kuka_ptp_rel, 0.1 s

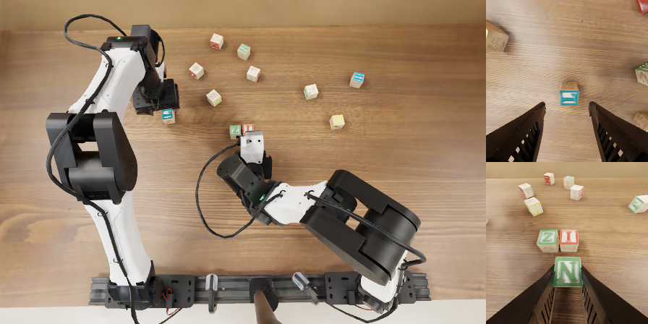R joints 52 117 47 24 39 33, 347 18 28, 83 4 -56, 4 -100 -1, 29. L joints -1 132 109 -65 -1 -9, 453 246 58, 3 0 -100, 15 -99 0, 58. Camera 65 30 786, 31 0 -95, -2 -100 -1

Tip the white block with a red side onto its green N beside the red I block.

R: PTP_REL {A1 0.00, A2 0.08, A3 0.13, A4 -0.13, A5 0.15, A6 0.09}
R: GRIP(19.1)
